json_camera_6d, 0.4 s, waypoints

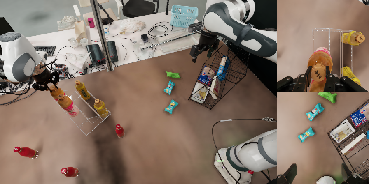R 345 -179 815, 8 65 76, 93 -32 17, 88. L -474 -21 826, -5 51 86, 69 -60 39, 31. Camera 1047, 0 -53 -85
{"right": {"position": [0.345, -0.179, 0.815], "rotation": [-0.349, -0.694, 0.629, 0.933, -0.316, 0.169], "gripper": 0.088}, "left": {"position": [-0.474, -0.021, 0.826], "rotation": [-0.719, -0.615, 0.322, 0.693, -0.604, 0.393], "gripper": 0.031}}

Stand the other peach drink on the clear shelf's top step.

{"right": {"position": [0.345, -0.179, 0.815], "rotation": [-0.349, -0.694, 0.629, 0.933, -0.316, 0.169], "gripper": 0.088}, "left": {"position": [-0.476, -0.018, 0.831], "rotation": [-0.726, -0.615, 0.307, 0.686, -0.614, 0.390], "gripper": 0.000}}
